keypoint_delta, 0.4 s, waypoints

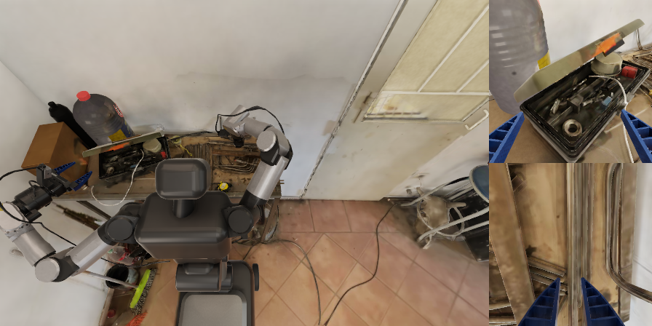R -19 959 765, 5 95 31, 13 -31 94, 21. L -734 814 499, 44 24 86, 89 0 -46, 102. Camera 1029, 0 84 55, 100 0 0

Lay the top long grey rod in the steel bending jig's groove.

R504552517499499504498502495
